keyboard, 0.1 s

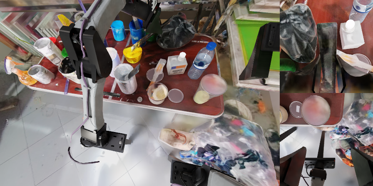R 282 253 149, 9 89 45, 98 0 -18, 87. L 65 345 483, 88 48 1, -4 10 -99, 26. Camera 562, -8 90 42, 100 9 0

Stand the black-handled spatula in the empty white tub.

L> x26
